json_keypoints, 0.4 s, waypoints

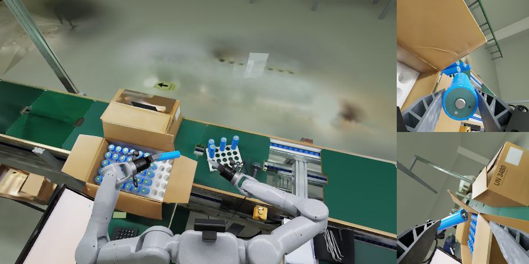R 442 3 305, 51 86 5, 35 -15 -92, 63. L 425 270 349, 63 -66 -42, -2 -55 83, 39. Camera -82 30 1354, 56 4 -83, 6 -100 0
{"right": {"points": [380.5, -99.9, 298.8, 427.3, 9.3, 343.4, 456.8, -3.5, 266.9]}, "left": {"points": [349.5, 349.2, 398.9, 424.1, 253.9, 373.4, 425.5, 286.8, 323.9]}}

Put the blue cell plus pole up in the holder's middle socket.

{"right": {"points": [340.2, -82.0, 312.3, 396.2, 12.3, 376.4, 416.3, 18.3, 296.1]}, "left": {"points": [351.0, 264.8, 351.2, 411.3, 160.8, 357.2, 416.7, 164.7, 338.3]}}
